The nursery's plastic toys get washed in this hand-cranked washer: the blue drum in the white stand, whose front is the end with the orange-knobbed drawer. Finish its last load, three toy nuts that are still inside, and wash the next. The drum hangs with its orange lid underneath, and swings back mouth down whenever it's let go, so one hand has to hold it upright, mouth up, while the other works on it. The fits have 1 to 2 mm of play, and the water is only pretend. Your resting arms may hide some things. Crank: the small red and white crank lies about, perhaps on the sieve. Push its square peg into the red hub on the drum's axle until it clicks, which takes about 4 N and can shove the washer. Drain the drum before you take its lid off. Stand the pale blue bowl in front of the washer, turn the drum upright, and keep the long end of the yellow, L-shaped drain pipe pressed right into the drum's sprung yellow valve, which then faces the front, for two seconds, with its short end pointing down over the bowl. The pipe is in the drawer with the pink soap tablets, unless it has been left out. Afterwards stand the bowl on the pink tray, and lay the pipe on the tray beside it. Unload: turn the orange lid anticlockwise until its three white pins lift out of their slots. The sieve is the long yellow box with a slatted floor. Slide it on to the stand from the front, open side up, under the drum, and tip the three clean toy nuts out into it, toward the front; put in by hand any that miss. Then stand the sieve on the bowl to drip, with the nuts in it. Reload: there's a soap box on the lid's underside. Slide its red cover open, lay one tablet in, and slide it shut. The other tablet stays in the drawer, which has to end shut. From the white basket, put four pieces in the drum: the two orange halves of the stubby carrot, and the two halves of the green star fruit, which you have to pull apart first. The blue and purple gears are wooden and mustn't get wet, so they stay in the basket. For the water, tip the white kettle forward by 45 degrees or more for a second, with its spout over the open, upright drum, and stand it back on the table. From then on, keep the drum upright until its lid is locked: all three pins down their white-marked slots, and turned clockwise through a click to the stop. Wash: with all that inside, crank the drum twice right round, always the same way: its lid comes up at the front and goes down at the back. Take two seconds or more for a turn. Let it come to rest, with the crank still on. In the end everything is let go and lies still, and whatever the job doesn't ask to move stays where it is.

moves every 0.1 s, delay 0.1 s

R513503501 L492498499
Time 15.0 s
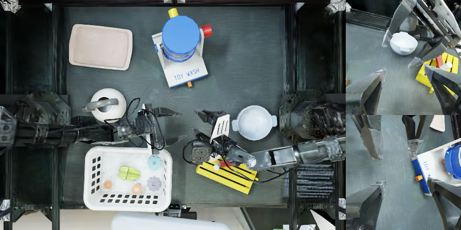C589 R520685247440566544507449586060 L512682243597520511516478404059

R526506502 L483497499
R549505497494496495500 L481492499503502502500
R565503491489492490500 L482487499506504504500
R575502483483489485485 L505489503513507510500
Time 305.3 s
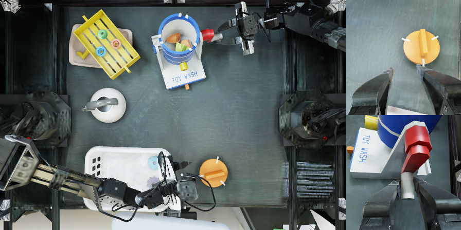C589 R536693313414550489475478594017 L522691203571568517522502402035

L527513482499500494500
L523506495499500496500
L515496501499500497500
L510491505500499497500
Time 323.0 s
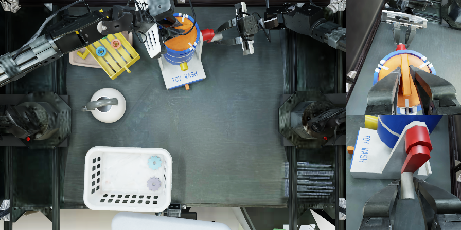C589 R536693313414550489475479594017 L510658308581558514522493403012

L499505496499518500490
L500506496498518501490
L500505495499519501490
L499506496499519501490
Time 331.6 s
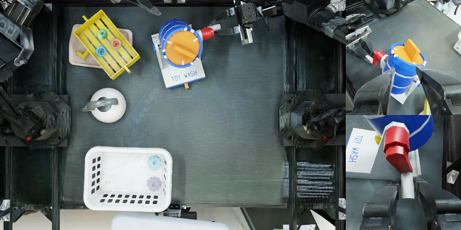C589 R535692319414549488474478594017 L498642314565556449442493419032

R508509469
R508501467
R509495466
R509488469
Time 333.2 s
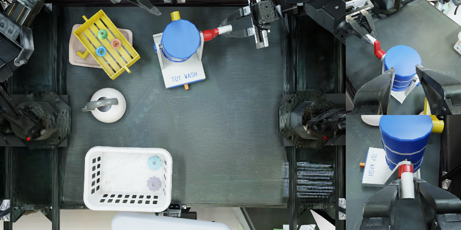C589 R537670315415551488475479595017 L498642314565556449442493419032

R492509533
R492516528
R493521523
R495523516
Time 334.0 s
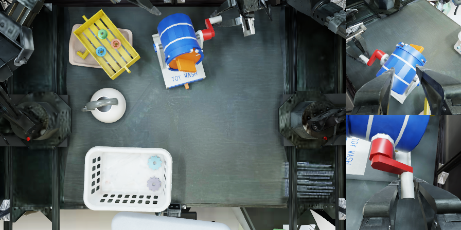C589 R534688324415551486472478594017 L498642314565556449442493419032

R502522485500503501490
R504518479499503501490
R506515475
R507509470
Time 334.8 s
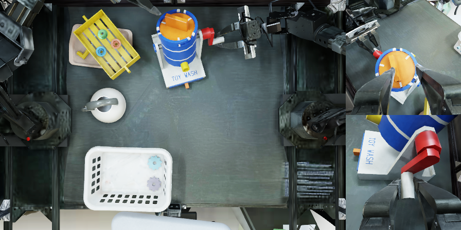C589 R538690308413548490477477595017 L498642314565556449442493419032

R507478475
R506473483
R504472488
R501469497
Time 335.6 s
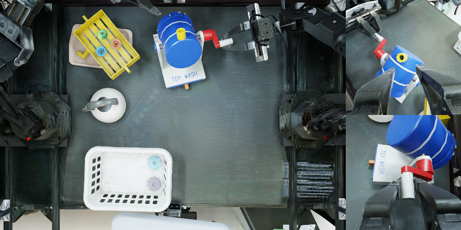C589 R540674306415551488475481595017 L498642314565556449442493419032

R492480533
R493492526
R494500519
R496501510
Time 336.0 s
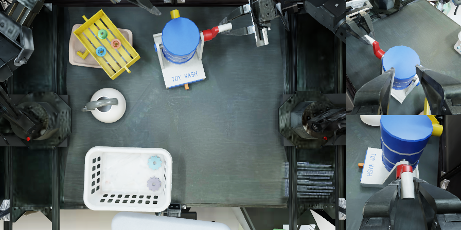C589 R538670314414550488475480595017 L498642314565556449442493419032

R497500504
R498501500
hold
R498501500
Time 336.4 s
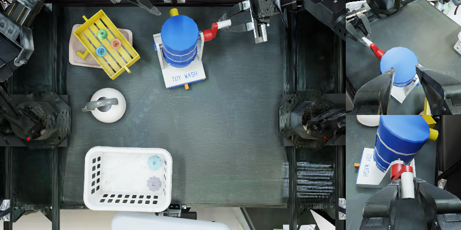C589 R537670315414549489476479595017 L498642314565556449442493419032

hold
hold
hold
R499500500501499500540 L492498492500495500517
R499500500501500500540 L484496485500491500517
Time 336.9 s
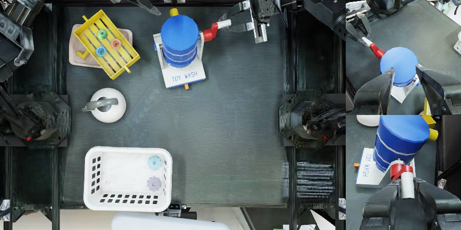C589 R538671315414550489475480595024 L498642314566556450443493418039

R497499500500500501534 L474493478501486499520
R499496501500500501514 L470495474500484500512
R499496502 L472498478500486500507
R500496503 L477502483499488501500
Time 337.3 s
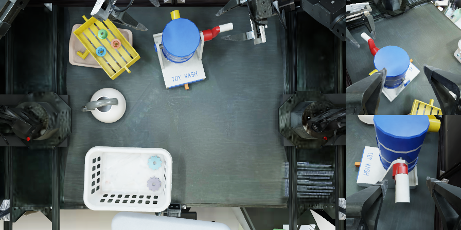C589 R537672315415551488475480595058 L489637305574556463457496410058

R511489504 L486506491498492502500
R522484505 L494508498498496502500
R536474503 L498509501498499502500
R544466500 L499509502
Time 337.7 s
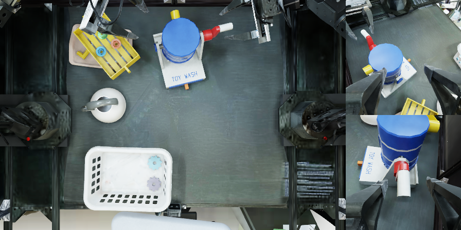C589 R543668315414550487474480595058 L486637302576556467463496407058

R536469496 L499509502
R526477492 L499508502
R513488493 L499508503
R506495496 L500507502
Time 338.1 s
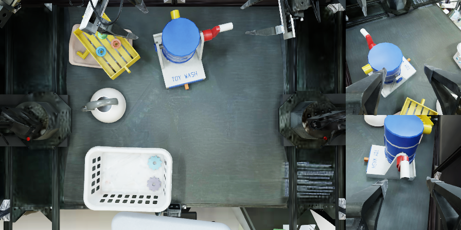C589 R552659314414550488474478594058 L485637302576556467463495407058

R504500499 L501505501
R503500499 L501503500
R503500499 L500502500
R503500500
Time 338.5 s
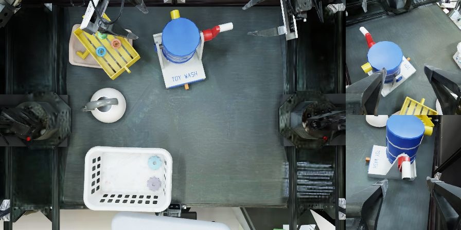C589 R553659314414550488474478594058 L485639302576556467463494407058

hold
hold
hold
hold
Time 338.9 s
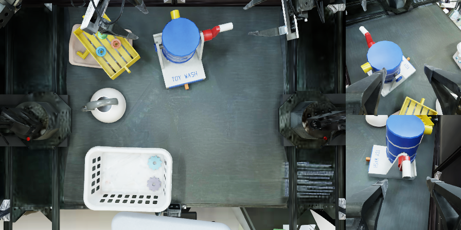C589 R553659314414550488475479594058 L485639302576556467463494407058

hold
hold
hold
hold
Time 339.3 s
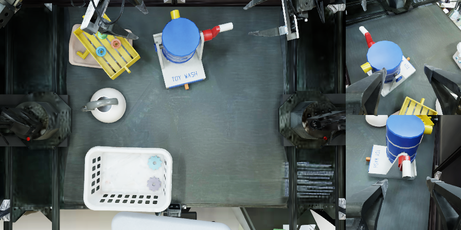C589 R553659314414550488475479594058 L485639302576556466463494407058

hold
hold
hold
hold
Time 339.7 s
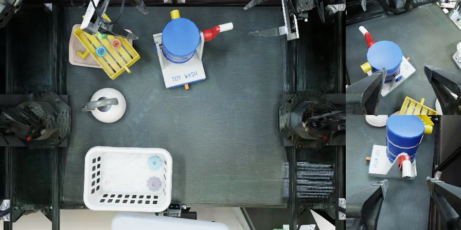C589 R553659314414550488475479594058 L485639302576556466463494407058

hold
hold
hold
hold
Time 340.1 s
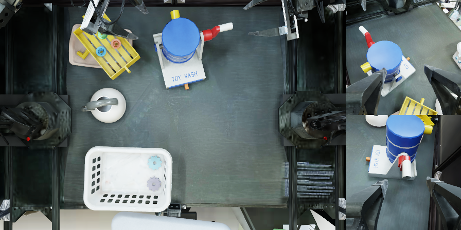C589 R553659314414550488475479594058 L485639302576556466463494407058

done
